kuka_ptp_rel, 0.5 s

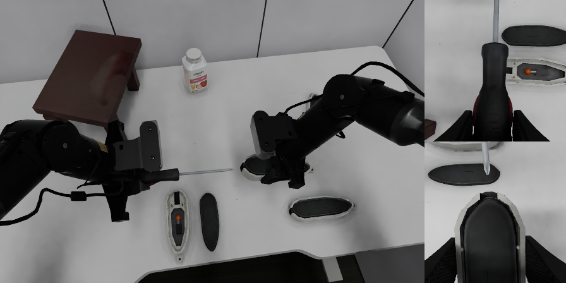R joints 20 97 -66 27 58 -80, 287 -103 154, 1 43 -90, 100 -4 -1, 50. L joints -26 83 -60 -14 52 73, 278 129 179, 20 -34 -92, -98 -3 -21, 32. Camera 29 29 693, 52 -6 -86, -11 -99 0

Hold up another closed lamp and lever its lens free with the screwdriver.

R: PTP_REL {A1 0.08, A2 0.44, A3 0.40, A4 0.26, A5 -0.68, A6 -0.49}
R: GRIP(35.6)
L: PTP_REL {A1 -0.97, A2 0.15, A3 -0.30, A4 0.72, A5 0.11, A6 -0.88}
L: GRIP(18.0)
